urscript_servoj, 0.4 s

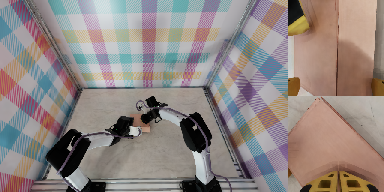R joints 31 122 87 -28 -20 -5, 401 1 54, 19 51 -84, 69 -68 -26, 0. L joints -34 100 43 12 -1 66, 351 75 46, 59 -38 -71, -76 3 -65, 79. Camera -56 -8 860, 64 0 -77, -1 -100 -1
servoj([0.5432, 2.1326, 1.5254, -0.4842, -0.3500, -0.0925]) # right
rq_move(255) # right
servoj([-0.5892, 1.7394, 0.7461, 0.2145, -0.0174, 1.1552]) # left
rq_move(39) # left

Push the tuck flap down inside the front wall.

servoj([0.5449, 2.1420, 1.5294, -0.5100, -0.3488, -0.0932]) # right
servoj([-0.5859, 1.6970, 0.7857, 0.1227, -0.0099, 1.1673]) # left
rq_move(36) # left
